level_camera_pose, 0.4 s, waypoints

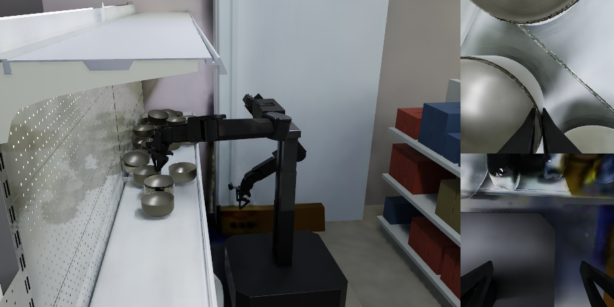R 55 1157 2297, -34 94 -4, -13 -1 99, 99. L -337 743 1821, -22 97 -1, 68 17 72, 7. Base. Camera 795, 0 34 94, 100 0 0
R514789824466594496487499599099 L416686705478597499568517572007 B500500500

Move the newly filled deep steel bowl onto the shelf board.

L416685705477597499568517572030
